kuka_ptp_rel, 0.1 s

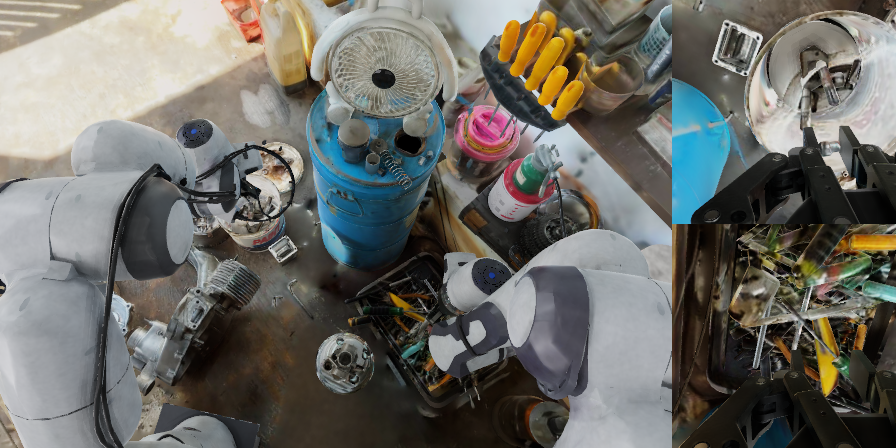R joints -1 40 -1 -143 -32 186 -25, 407 -199 222, 3 4 -100, -82 57 0, 39. L joints 11 42 -2 -119 -8 166 32, 586 344 276, 11 -4 -99, 26 97 -1, 22. Camera 162 1 1286, 36 9 -93, 20 -98 -1

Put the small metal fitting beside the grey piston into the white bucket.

R: GRIP(38.9)
L: PTP_REL {A1 0.13, A2 2.90, A3 -0.03, A4 1.71, A5 -0.13, A6 1.22, A7 -0.22}
L: GRIP(0.0)
